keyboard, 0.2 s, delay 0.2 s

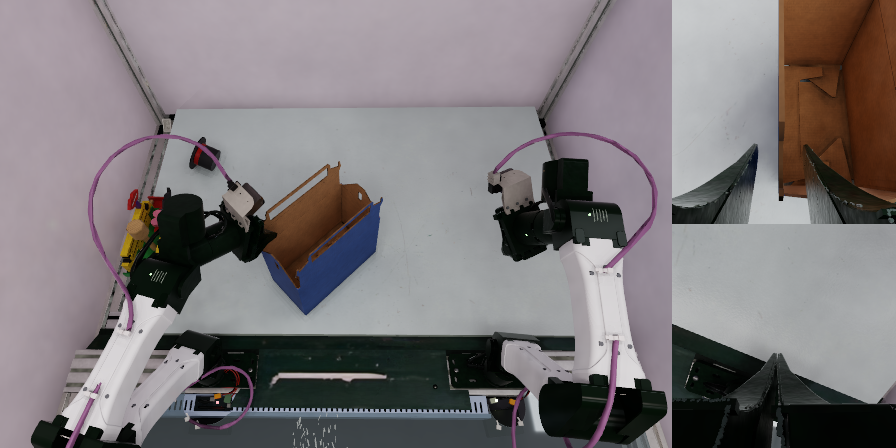R 313 737 358, -20 88 43, 91 0 42, 0. L -156 715 397, 67 39 64, 68 3 -73, 33. Camera 941, -2 87 49, 100 3 0

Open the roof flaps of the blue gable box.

-
